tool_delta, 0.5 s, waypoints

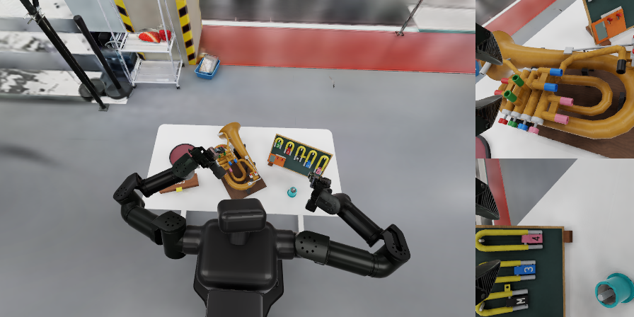R 429 1208 533, 30 73 62, -90 0 43, 55. L -106 1178 650, 27 81 51, -70 53 -48, 42. Camera 1415, -1 88 47, 100 1 0

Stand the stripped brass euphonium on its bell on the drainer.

R500500500500500500501 L534434535477510514516
